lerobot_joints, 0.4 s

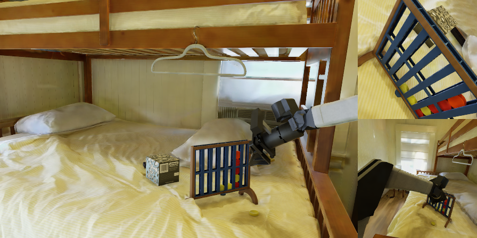R joints -21 107 84 -14 -23 -53, 502 -159 194, 82 10 -56, 42 -77 49, 53. Camera 106 600 482, 70 -69 -19, -70 -72 3
{"j1.pos": -21.2, "j2.pos": 107.4, "j3.pos": 84.3, "j4.pos": -14.3, "j5.pos": -22.7, "j6.pos": -52.5, "grip.pos": 72}

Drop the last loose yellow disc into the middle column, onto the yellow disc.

{"j1.pos": -20.4, "j2.pos": 115.3, "j3.pos": 96.9, "j4.pos": -37.2, "j5.pos": -21.2, "j6.pos": -74.6, "grip.pos": 71}
